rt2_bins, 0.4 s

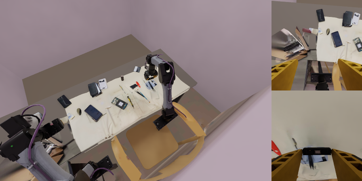R 383 -454 35, -4 2 -100, -23 -97 -1, 65. L 271 357 310, 47 0 -88, 2 -100 1, 93. Camera -105 67 939, 43 -30 -85, -58 -82 0

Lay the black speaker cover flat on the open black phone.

0 128 127 128 128 128 128 92 128 128 128 128 128 128 0
